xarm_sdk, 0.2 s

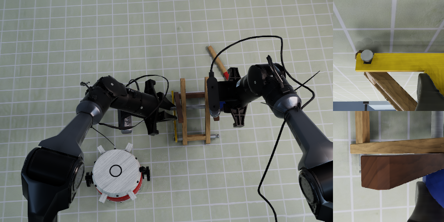R 401 -121 88, 13 26 -96, 99 3 14, 20. L 400 13 48, 3 -71 -71, 100 3 1, 23. Camera -5 42 1074, 37 -2 -93, -4 -100 0
right.set_servo_cartesian([400.7, -121.3, 88.4, 171.7, -14.6, 93.6])
right.set_gripper_position(167)
left.set_servo_cartesian([399.8, 13.2, 48.0, 179.0, 45.1, 90.9])
left.set_gripper_position(199)

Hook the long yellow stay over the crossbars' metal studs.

right.set_servo_cartesian([399.9, -121.1, 84.5, 171.7, -14.6, 93.6])
right.set_gripper_position(0)
left.set_servo_cartesian([398.8, 14.3, 42.4, 179.4, 45.2, 91.4])
left.set_gripper_position(0)
